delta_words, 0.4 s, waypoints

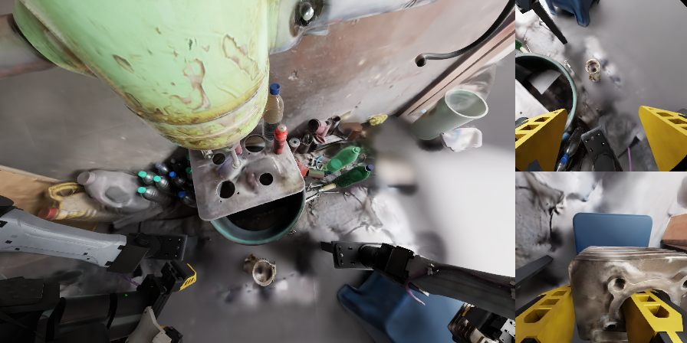R 583 534 -241, 14 99 -1, 63 -9 -77, 48. L -184 395 -147, 41 89 -21, -45 0 -89, 93. Camera 569, -2 93 37, 100 3 0

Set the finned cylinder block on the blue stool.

R left 16 down 40 near 14 tipaway 5 cw 1 tipleft 5 close 26 L right 32 down 75 near 9 tipnear 1 ccw 3 tipright 2
